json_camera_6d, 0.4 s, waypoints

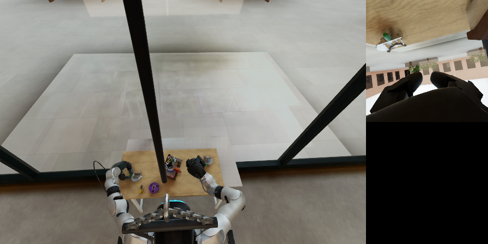R 77 219 961, 11 -36 92, -96 -28 0, 13, tips -24 69 123, -24 89 121, -58 39 54. L -318 321 987, 48 73 49, 11 -60 79, 17, tips 13 69 124, 11 88 122, 46 35 50. Camera 1056, 1 -66 -75
{"right": {"position": [0.077, 0.219, 0.961], "rotation": [-0.256, 0.889, 0.381, -0.960, -0.278, 0.003], "gripper": 0.013, "thumb": [-0.024, 0.069, 0.123], "index": [-0.024, 0.089, 0.121], "middle": [-0.058, 0.039, 0.054]}, "left": {"position": [-0.318, 0.321, 0.987], "rotation": [-0.871, 0.323, 0.370, 0.111, -0.605, 0.789], "gripper": 0.017, "thumb": [0.013, 0.069, 0.124], "index": [0.011, 0.088, 0.122], "middle": [0.046, 0.035, 0.050]}}

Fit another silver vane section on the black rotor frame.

{"right": {"position": [0.137, 0.254, 1.008], "rotation": [0.006, 0.912, 0.409, -0.953, -0.119, 0.279], "gripper": 0.025, "thumb": [-0.025, 0.066, 0.124], "index": [-0.025, 0.091, 0.122], "middle": [-0.058, 0.039, 0.053]}, "left": {"position": [-0.317, 0.322, 0.987], "rotation": [-0.872, 0.319, 0.371, 0.115, -0.603, 0.789], "gripper": 0.000, "thumb": [0.012, 0.074, 0.122], "index": [0.010, 0.084, 0.121], "middle": [0.046, 0.035, 0.050]}}
